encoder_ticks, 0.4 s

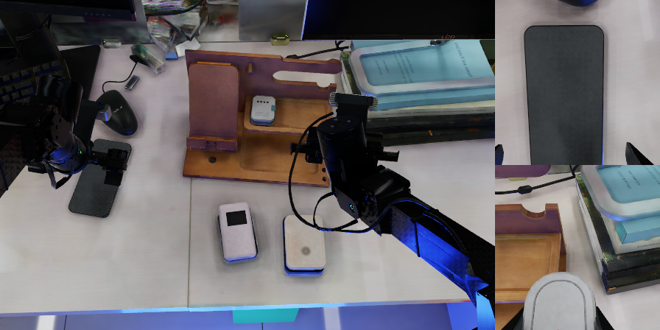R joints 24 96 61 -1 25 18, 457 -191 114, 81 -11 -57, -13 -99 0, 47. L joints -7 110 86 -49 1 5, 424 247 69, 26 -5 -97, -21 -98 0, 87. Camera -14 -13 854, 49 -2 -87, -3 -100 1
2324,3145,2744,2031,2331,2255,47,1972,3296,3030,1485,2062,2100,87

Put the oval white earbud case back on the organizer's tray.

2390,3304,2967,1950,2376,2295,28,1972,3296,3030,1485,2062,2100,88
